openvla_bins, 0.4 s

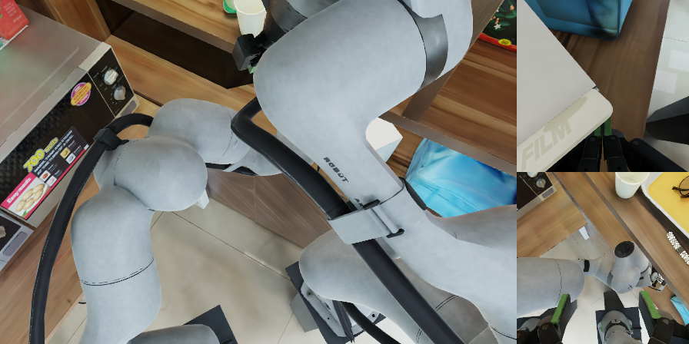R 25 -179 566, -17 4 98, 90 -40 17, 74. L 271 -18 1086, 65 42 64, -20 90 -39, 0. Camera 1037, 0 -43 -90

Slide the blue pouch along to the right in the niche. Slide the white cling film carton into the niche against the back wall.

128 128 128 128 128 128 224 143 124 130 127 124 121 0
